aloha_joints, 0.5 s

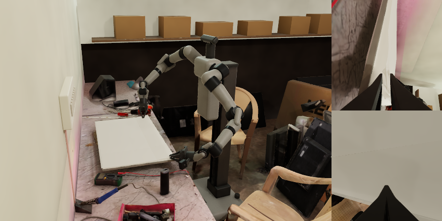R joints -40 65 -62 -88 121 42 9, 384 -252 94, 16 48 -86, -30 -81 -51, 0. L joints 20 46 24 -83 99 62 -34, 389 366 83, 78 -61 -17, 14 -10 99, 10. Camera 897 1709 880, -31 -89 -34, -94 33 0
[0.353, 0.800, 0.423, -1.448, 1.727, 1.082, -0.602, 0.11, -0.702, 1.133, -1.083, -1.530, 2.115, 0.736, 0.152, 0.00]

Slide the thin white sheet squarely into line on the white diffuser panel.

[0.351, 0.802, 0.420, -1.446, 1.725, 1.082, -0.606, 0.00, -0.720, 1.100, -1.109, -1.483, 2.100, 0.731, 0.122, 0.00]
